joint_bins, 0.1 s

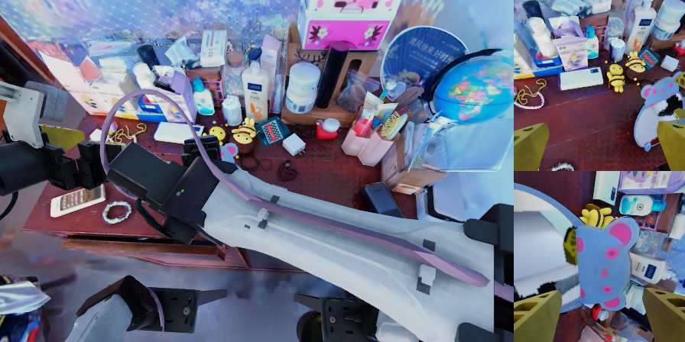R joints 66 104 83 -40 41 -45, 275 108 166, 76 7 -65, 64 13 76, 69. L joints 34 56 61 -57 42 33, 254 279 260, 76 -29 -58, -30 -95 8, 92. Camera 54 -3 556, 47 4 -88, 5 -100 -2

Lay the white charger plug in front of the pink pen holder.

119 125 127 126 118 133 188 128 128 128 128 128 128 250
